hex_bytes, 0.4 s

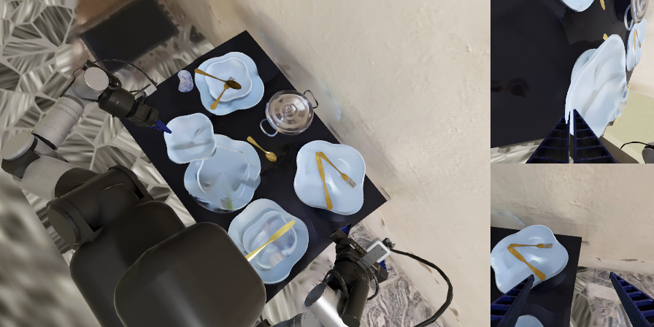R 338 880 9, 54 59 61, 73 4 -68, 103. L -263 986 367, 68 71 -19, 67 -70 -23, 6. Camera 1098, 0 97 25, 100 0 0

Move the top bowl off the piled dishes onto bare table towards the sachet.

80080080080080080000087B5CB664826A0B601FFF
